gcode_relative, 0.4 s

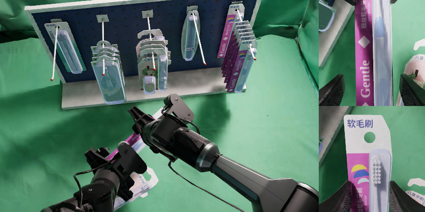R 337 51 151, 41 25 -88, -62 -63 -47, 40. L 261 130 148, 67 -4 -74, -60 -61 -52, 64. Camera -8 4 908, 49 2 -87, 0 -100 -2

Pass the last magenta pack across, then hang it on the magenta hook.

T1 G91 G1 X0.1 Y0.4 Z-0.2 A0.0 B0.0 C0.0 S28.1
T2 G91 G1 X-8.0 Y1.4 Z8.4 A0.2 B0.0 C0.0 S66.3
